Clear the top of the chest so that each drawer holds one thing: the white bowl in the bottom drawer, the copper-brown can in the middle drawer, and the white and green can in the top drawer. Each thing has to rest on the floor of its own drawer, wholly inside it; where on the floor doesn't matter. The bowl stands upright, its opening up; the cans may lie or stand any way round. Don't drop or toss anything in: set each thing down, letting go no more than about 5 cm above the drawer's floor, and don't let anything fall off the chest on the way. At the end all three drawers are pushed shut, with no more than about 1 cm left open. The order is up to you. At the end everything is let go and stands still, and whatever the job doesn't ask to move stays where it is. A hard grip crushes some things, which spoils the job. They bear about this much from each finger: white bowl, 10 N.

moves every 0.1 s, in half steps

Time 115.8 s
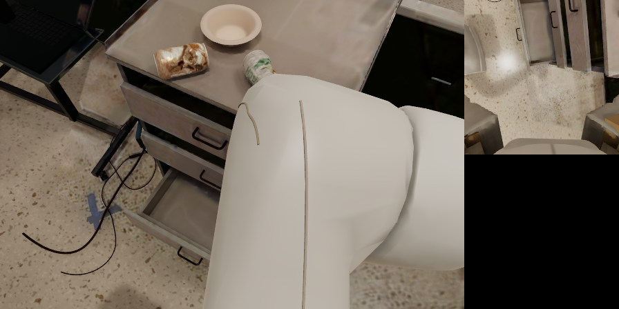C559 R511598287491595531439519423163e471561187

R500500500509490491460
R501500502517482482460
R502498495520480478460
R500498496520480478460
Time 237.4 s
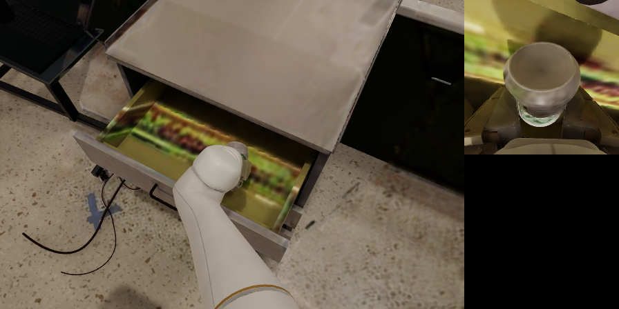C559 R502678348518581555598491482057e487570232

R501510506
R501510506
R501510506
R503510505
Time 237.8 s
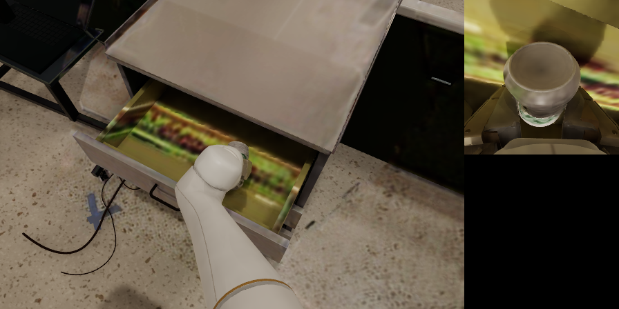C559 R502680349518581555598491482057e487571234

R502510504
R500510504
R501510506
R500506504
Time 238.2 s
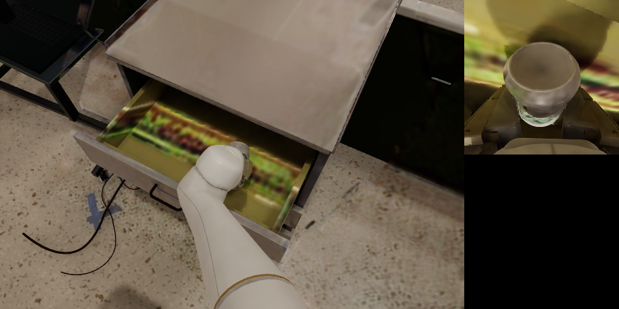C559 R503681350518581555598491482057e488572235

hold
hold
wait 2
R499498498500500500532
R498494496500500500532
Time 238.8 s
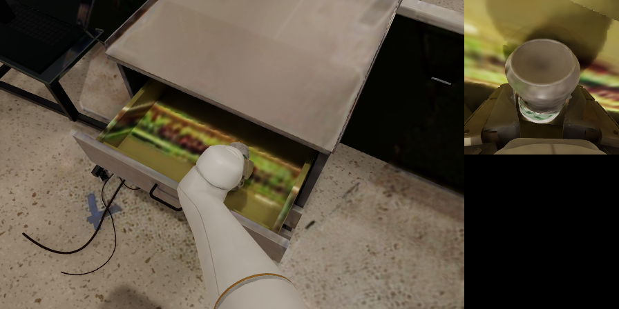C559 R503681350517581555598492481071e488572235

R498490492500500500526
R497488490500500500507
R497484486
R497480481
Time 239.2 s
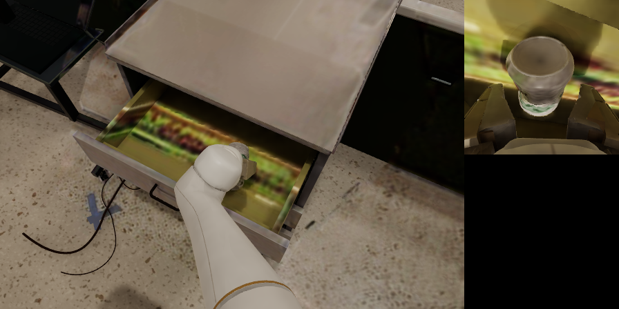C559 R502678349517581556598492482087e487570232

R498476479
R498476479
R498476479
R498476479
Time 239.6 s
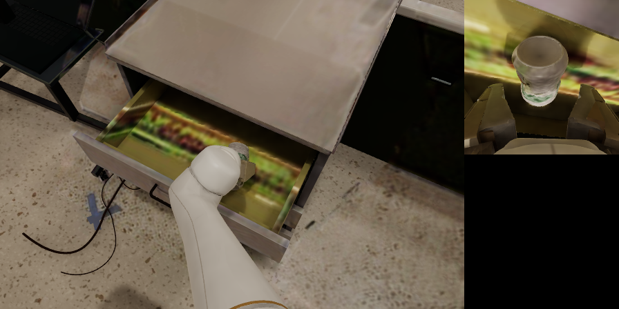C559 R500674345517581556598492482087e485568227

R498474479
R498476479
R500484484
R502494492
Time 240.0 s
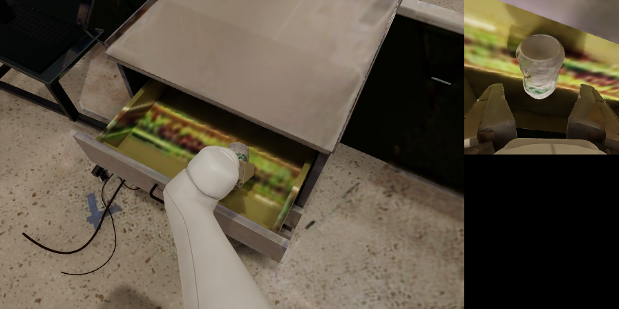C559 R500670342517581556598492482087e483566222

R502500495
R502500495
R503500496
R503502496
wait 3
R492484477502502499500e490492473
R474452430504508498500e466474416
R466428394505510497500e443466372
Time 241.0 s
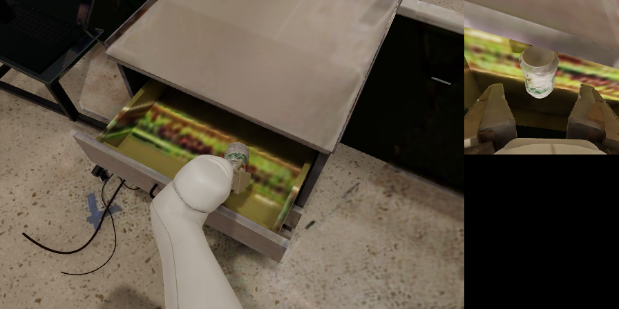C559 R496665332519581555597492478087e480564214

R474438409505508497500e447476388
R491468457e474490446
R498492492
hold
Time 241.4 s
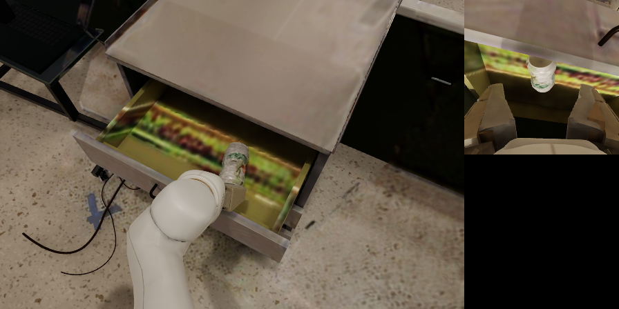C559 R494659324522580556596491475087e474561201

hold
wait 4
R494498489
R492498477500502500500
R492496472
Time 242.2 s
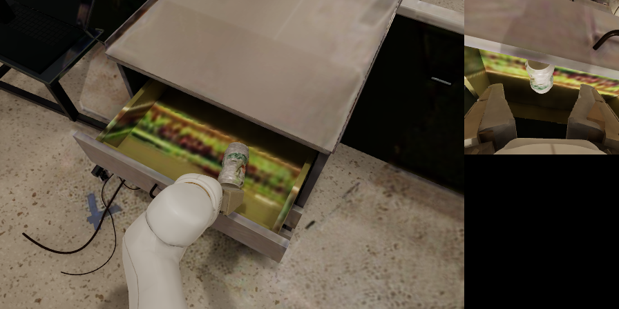C559 R493659321522580556596491474087e473561199

R494496472501504497500
R493496470
R495496469502502499500
R496494471
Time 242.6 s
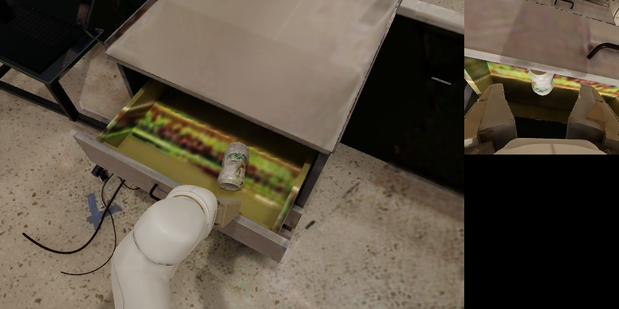C559 R491658316524579556596491472087e470560194

R495496478502502499500
R496506480501504497500
R496514480
R497518477502504499500
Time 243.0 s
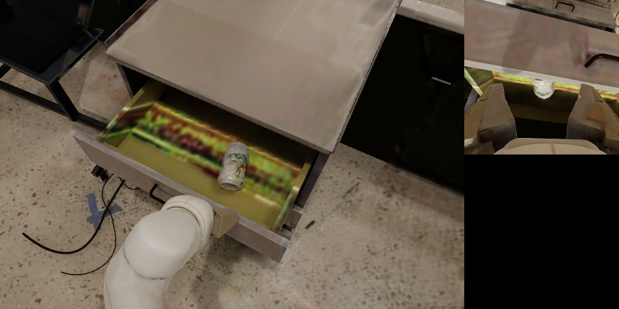C559 R490660311525578556595491470087e468560191

R497518477
R496518475501504497500
R495518478
R496516480501504497500
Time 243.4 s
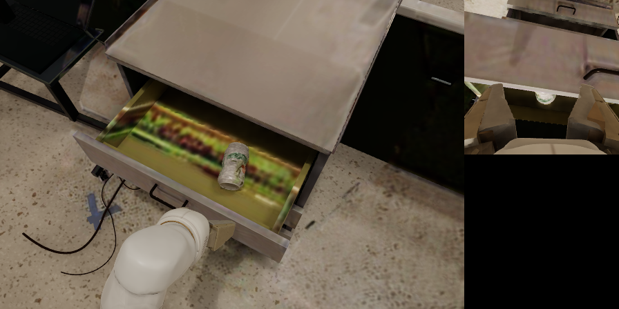C559 R489664307528578557594491467087e466560190

R501520488
R503526496
R504532498500502500500
R502532499500504500500
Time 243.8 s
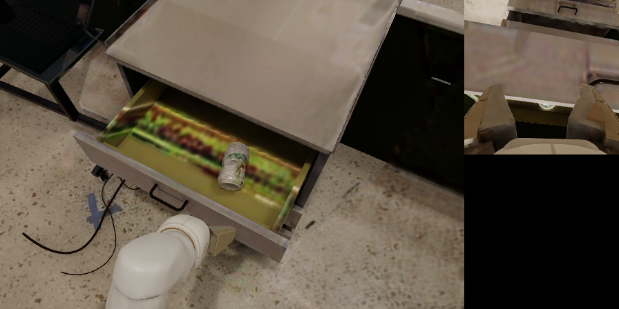C559 R489669307529577557593491464087e467560192

R500532500
R498532501499502498500
R500532500
R500526500500500500500
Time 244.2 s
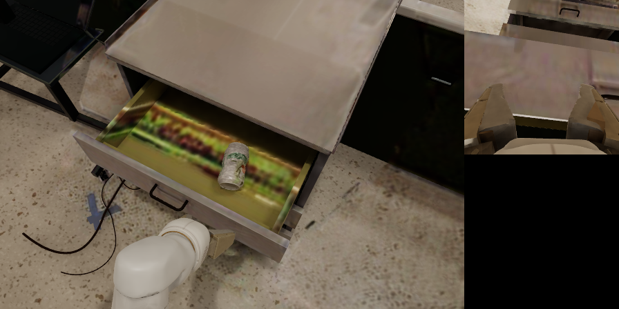C559 R489674307531576557592491463087e470560197

R506514511
R512504518
R508500516
R509500518
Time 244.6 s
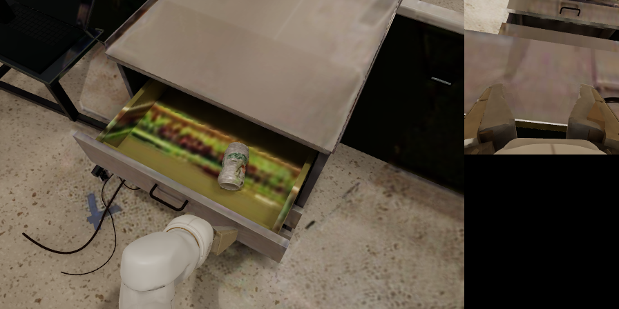C559 R491676309530577557592491463087e472561201

R513500525
R508500519
R508498519
R512498523
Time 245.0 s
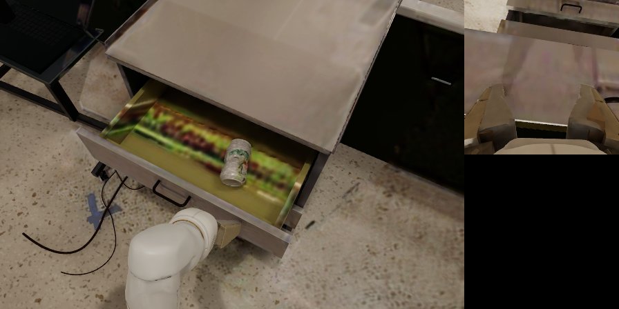C559 R493676313530577557592491463087e474561204

R515498528
R516498530
R510498519
R509498518
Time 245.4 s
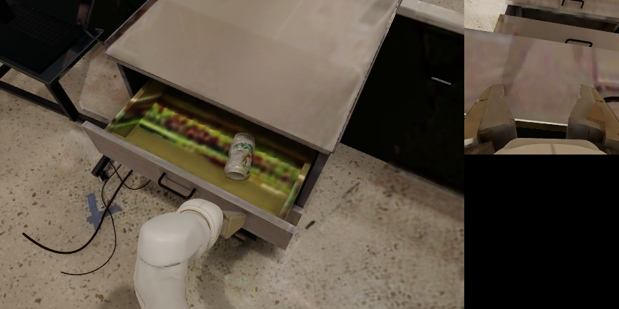C559 R496676317530577557592491463087e476562208

R512500523
R515498528
R515498528
R515498528
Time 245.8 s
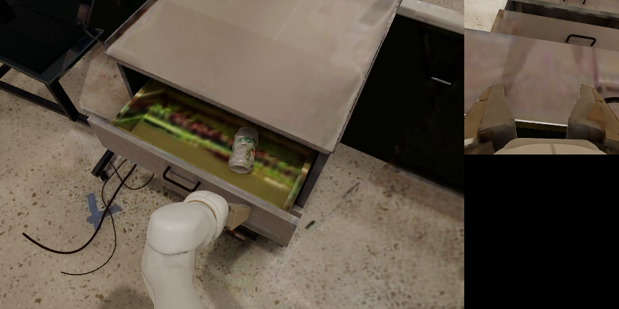C559 R498676322530577557592491463087e478563212

R516498530
R515498528
R508498519
R508498519
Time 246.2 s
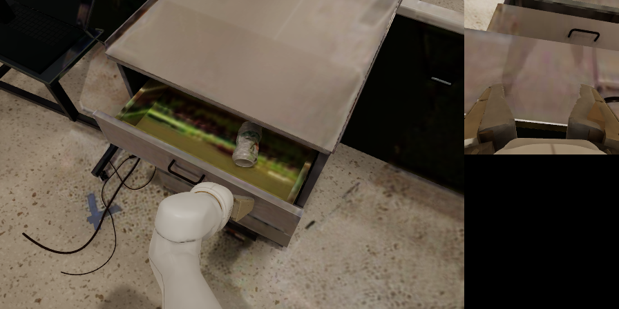C559 R501676327531577557592491463087e480564215

R513500525
R516498530
R515498528
R513498529
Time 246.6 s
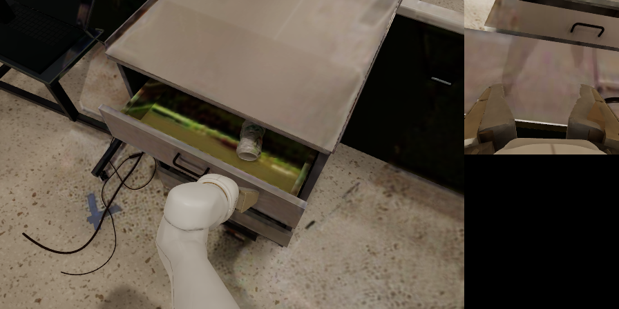C559 R503676332531577557592491463087e482565219

R513498529
R513498529
R509498520
R509498520
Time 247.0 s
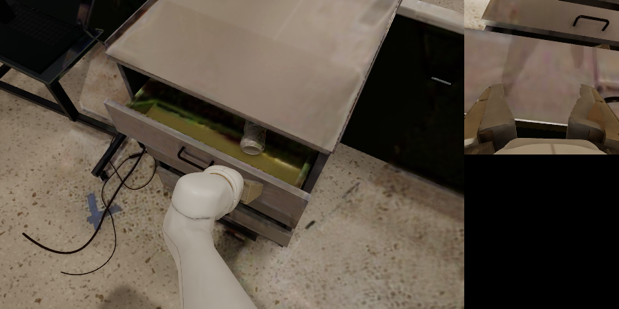C559 R506676336531577557592491462087e483566223

R512500523
R513500529
R513500529
R513498529
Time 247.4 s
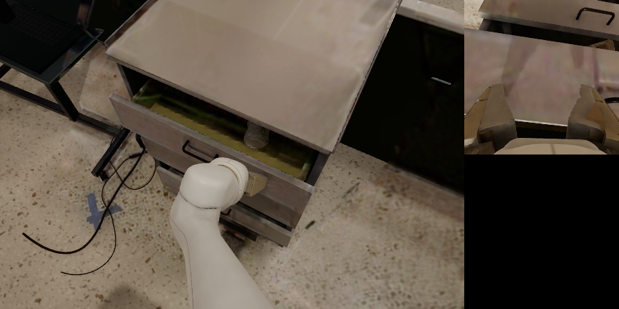C559 R509676341531577557592491462087e484567227

R513498529
R513498529
R509498520
R509498520
